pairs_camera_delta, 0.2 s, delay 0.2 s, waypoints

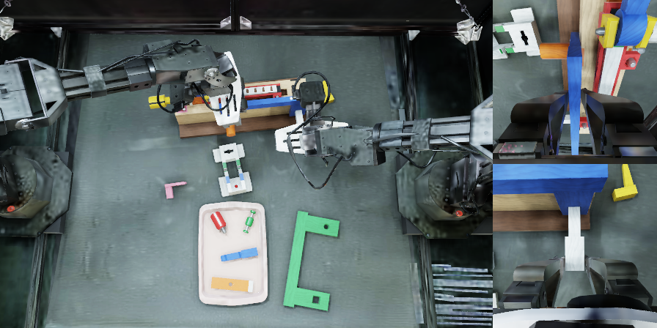R 129 -60 981, -6 -11 99, 99 -9 5, 21. L -9 -128 943, 23 21 95, -11 -96 24, 12. Camera 993, 1 -25 -97

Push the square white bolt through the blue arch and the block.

R: position x=-2 y=-16 z=+4 rotation rx=+0.5 ry=+0.5 rz=-0.2 grip=-21 | L: position x=+0 y=+0 z=+0 rotation rx=+0.1 ry=+0.5 rz=-0.1 grip=-12
